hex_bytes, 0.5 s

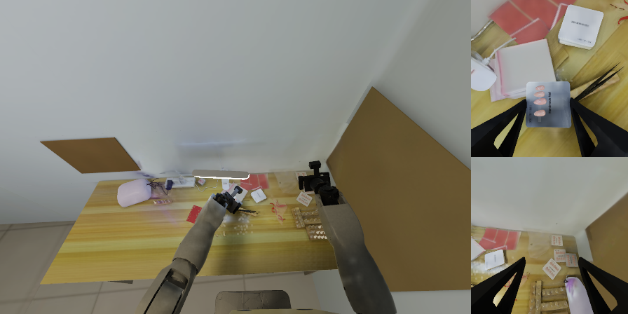R 343 703 453, 6 57 82, 99 -16 3, 89. L -41 935 427, 33 87 36, 70 3 -72, 72. Base. Camera 978, -3 77 64, 100 4 0

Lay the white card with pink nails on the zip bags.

800800800800800800026A5969D8FD971824532576800800800
